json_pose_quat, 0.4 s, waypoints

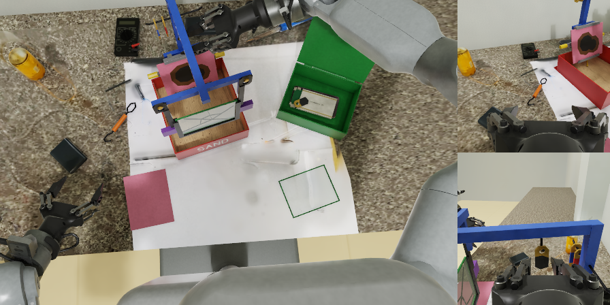R 555 67 314, -13 92 -37, 99 15 1, 35. L 298 329 174, 79 -21 -58, -26 -97 1, 89. Camera 129 1 1044, 24 -2 -97, -7 -100 0
{"right": {"position": [0.555, 0.067, 0.314], "rotation": [0.425, -0.539, -0.626, -0.370], "gripper": 0.035}, "left": {"position": [0.298, 0.329, 0.174], "rotation": [0.064, 0.881, -0.113, 0.455], "gripper": 0.089}}

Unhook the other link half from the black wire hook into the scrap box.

{"right": {"position": [0.556, 0.066, 0.313], "rotation": [0.424, -0.541, -0.627, -0.367], "gripper": 0.017}}
